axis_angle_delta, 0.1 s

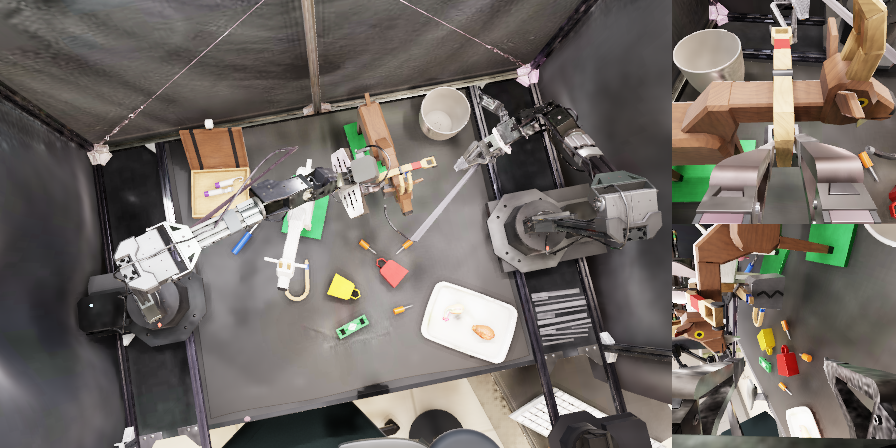R 169 -300 172, -21 84 -50, 17 -47 -87, 68. L 167 -97 193, 7 -77 -64, -100 -9 0, 13. Camera -89 61 1346, 15 -4 -99, -19 -98 1

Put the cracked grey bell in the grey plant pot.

right position: -0.6 0.2 -1.0; rotation: -0.03 0.87 -0.50 10.7; gripper: 6.9
left position: 0.0 0.0 0.0; gripper: 0.0
